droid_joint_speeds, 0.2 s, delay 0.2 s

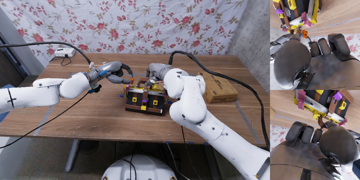R joints -45 -29 -45 -132 -73 -54 53, 510 -25 170, 19 31 -93, -95 31 -10, 9, tips -35 -152 231, -37 -172 233, -13 -138 139, 5 -143 129, 24 -149 124. L joints 8 71 81 -115 -4 0 18, 527 48 173, 3 -68 -73, 100 -4 8, 15, tips -52 155 222, -52 178 223, -25 148 130, -6 153 123, 13 163 111. Camera 39 18 617, 69 2 -73, 1 -100 -1

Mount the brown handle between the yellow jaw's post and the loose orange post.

[-0.03, -0.05, 0.05, -0.03, 0.05, 0.02, -0.02, 1.00, 0.000, 0.000, 0.000, 0.000, 0.000, 0.000, 0.000, 0.000, 0.000, 0.000, 0.000, 0.000, 0.000, 0.000, 0.000, 0.00, 0.00, 0.00, 0.00, 0.00, 0.00, 0.00, 1.00, 0.000, 0.000, 0.000, 0.000, 0.000, 0.000, 0.000, 0.000, 0.000, 0.000, 0.000, 0.000, 0.000, 0.000, 0.000]
